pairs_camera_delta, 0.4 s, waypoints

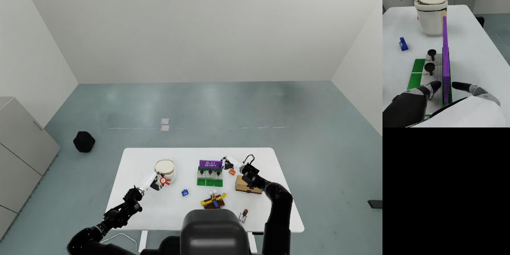R 189 250 1209, -86 28 43, 10 -73 68, 17, tips -25 138 199, -32 173 214, -39 127 163, -60 130 156, -81 134 150. L -171 321 1093, 79 26 55, -12 -83 55, 40, tips 28 109 189, 30 185 200, 37 127 148, 58 132 141, 79 136 135. Camera 1126, -3 -68 -73

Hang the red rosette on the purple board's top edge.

R: position x=+0 y=+0 z=+0 rotation rx=-0.1 ry=+0.0 rz=+0.0 grip=+5 thumb thumb_x=+0 thumb_y=+1 thumb_z=+0 index index_x=+0 index_y=+0 index_z=+0 | L: position x=+133 y=-120 z=-98 rotation rx=+24.4 ry=+9.9 rz=+5.9 grip=-40 thumb thumb_x=+0 thumb_y=+0 thumb_z=+0
